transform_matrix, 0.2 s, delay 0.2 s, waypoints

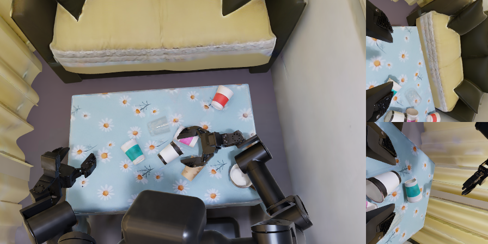R 376 -17 114, -3 94 -34, 98 9 15, 82. L 373 321 234, 77 -25 -59, -31 -95 1, 82. Camera 73 -36 1298, 33 -1 -94, -7 -100 -1
right matrix: -0.170 0.985 -0.033 0.376 0.332 0.089 0.939 -0.017 0.928 0.148 -0.342 0.114; gripper: 0.082
left matrix: 0.562 -0.306 0.768 0.373 -0.172 -0.952 -0.253 0.321 0.809 0.010 -0.588 0.234; gripper: 0.082

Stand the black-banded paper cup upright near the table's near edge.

right matrix: -0.291 0.936 -0.200 0.378 0.477 0.323 0.818 0.004 0.830 0.143 -0.540 0.100
